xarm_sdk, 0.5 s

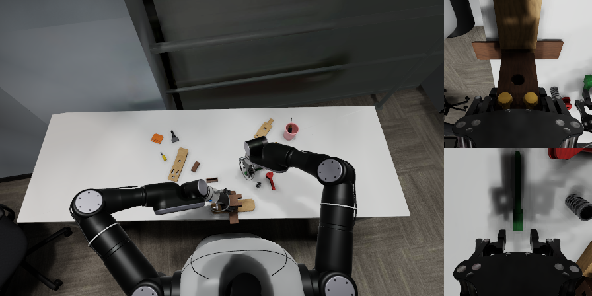R 462 -83 50, -2 6 -100, -96 -28 0, 30. L 304 2 106, 0 -51 -86, 100 1 0, 48. Camera 59 29 1159, 43 0 -90, -5 -100 -2
right.set_servo_cartesian([462.3, -82.6, 50.0, 179.9, 3.8, -73.5])
right.set_gripper_position(385)
left.set_servo_cartesian([304.5, 2.4, 105.7, -179.8, 30.6, 90.6])
left.set_gripper_position(616)

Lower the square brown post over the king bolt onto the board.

right.set_servo_cartesian([462.3, -82.6, 50.0, 180.0, 3.8, -73.5])
right.set_gripper_position(378)
left.set_servo_cartesian([304.4, 2.3, 101.5, -179.9, 30.6, 90.5])
left.set_gripper_position(65)
